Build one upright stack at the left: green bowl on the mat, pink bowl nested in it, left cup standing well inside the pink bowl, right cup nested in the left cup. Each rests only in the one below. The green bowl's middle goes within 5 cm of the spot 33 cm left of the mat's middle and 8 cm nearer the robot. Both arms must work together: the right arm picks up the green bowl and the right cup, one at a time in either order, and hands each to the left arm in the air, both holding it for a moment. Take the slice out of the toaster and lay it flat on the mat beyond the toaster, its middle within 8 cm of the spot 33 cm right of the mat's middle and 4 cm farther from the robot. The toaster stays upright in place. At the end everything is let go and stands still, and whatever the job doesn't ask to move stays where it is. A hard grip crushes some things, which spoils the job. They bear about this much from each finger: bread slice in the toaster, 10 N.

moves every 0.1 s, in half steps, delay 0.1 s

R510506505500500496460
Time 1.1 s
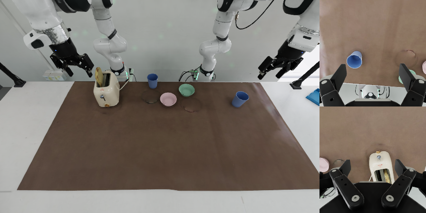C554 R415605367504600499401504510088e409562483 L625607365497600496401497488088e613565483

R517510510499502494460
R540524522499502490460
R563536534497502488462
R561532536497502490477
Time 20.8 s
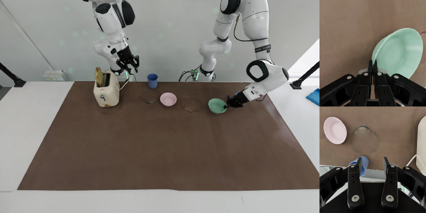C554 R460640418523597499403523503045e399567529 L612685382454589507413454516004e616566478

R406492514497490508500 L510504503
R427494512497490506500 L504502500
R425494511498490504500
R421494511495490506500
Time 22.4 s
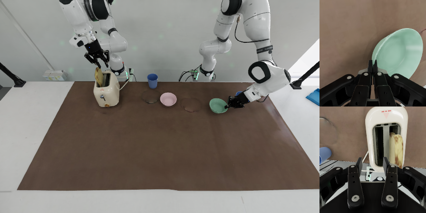C554 R415635424511599501401511495045e396574542 L614685382454588509413453517004e616566476

R445502509497488506500
R451502508497490506500
R457504506497490506500
R465506507497490506500
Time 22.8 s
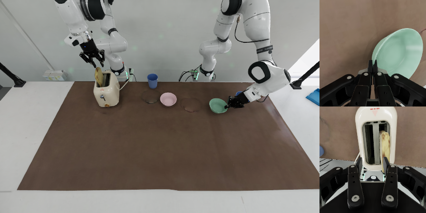C554 R407635425508600501401508493045e396575543 L614685382454588509413453517004e616566476

R471506506497490506500
R473508506497490506500
R475508506497490506500
R479506506498490504500
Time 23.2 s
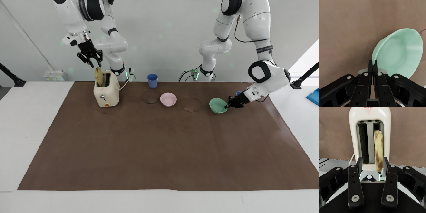C554 R404635425505600501401505491045e397575544 L614685382454589509413454517004e616566477

R484510505497488506500
R484514505497488508500
R488512503497488506500
R492508501498490504500
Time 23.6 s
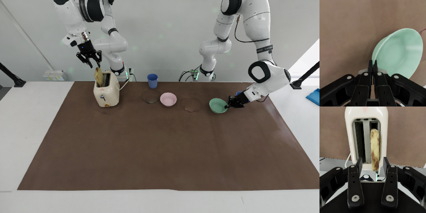C554 R402636426502600502401503489045e397575544 L614685382454589509413453517004e616566477

R494504499496492504500
R496502500496492504500
R496502500496492502500
R496502498496492502500
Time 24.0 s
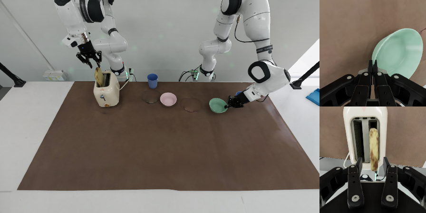C554 R401637426502600502401502488045e397575544 L614685383454588509413453517004e616566477

R496502498496494502500
R496502498
hold
hold
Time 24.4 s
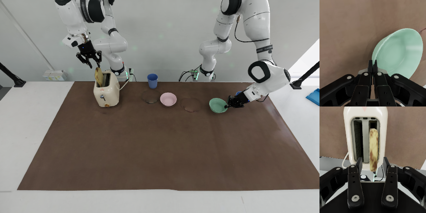C554 R401637426501600501401501485045e397576545 L614685383454589509413453517004e616566477

hold
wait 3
R502510496 L500510498498498498497
R502520496 L500518500
R503544494 L500532498496498496497
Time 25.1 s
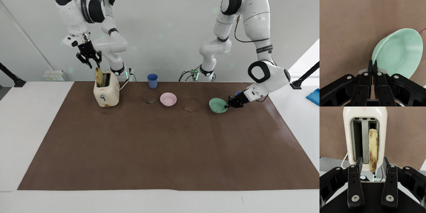C554 R401638426501600500401501485045e397576546 L614686383455589509413454517004e616566477

R503564492 L500542498
R501572494 L498540496
R500574496 L499536494
R498556498 L499526490
